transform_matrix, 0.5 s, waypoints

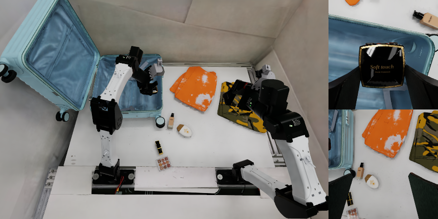R 252 -235 353, 87 16 -46, 1 -95 -31, 95. L 428 137 181, 14 -57 -81, -97 -23 -1, 70. Camera -168 52 955, 51 1 -86, 0 -100 0
right matrix: 0.485 0.009 0.875 0.252 -0.266 -0.951 0.157 -0.235 0.833 -0.308 -0.459 0.353; gripper: 0.095
left matrix: 0.180 -0.973 0.145 0.428 -0.790 -0.231 -0.568 0.137 0.586 -0.012 -0.810 0.181; gripper: 0.070

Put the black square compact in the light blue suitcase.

right matrix: 0.484 0.009 0.875 0.252 -0.266 -0.951 0.157 -0.235 0.834 -0.308 -0.458 0.353
left matrix: 0.018 -1.000 -0.007 0.429 -0.778 -0.010 -0.628 0.139 0.628 0.017 -0.778 0.062; gripper: 0.029
